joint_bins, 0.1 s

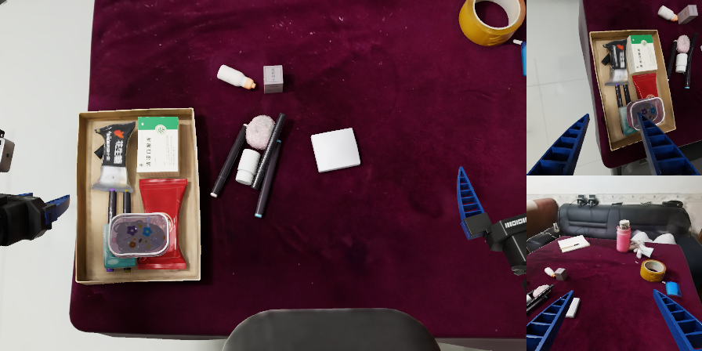R joints 28 -8 -31 -131 98 -50 33, 343 -322 246, 94 24 -26, 25 -97 -1, 102. L joints 32 90 17 -125 -93 -44 -108, 319 337 194, 39 -29 -88, -13 -96 26, 60. Camera 127 18 1151, 23 -1 -97, -2 -100 0

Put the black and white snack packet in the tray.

done
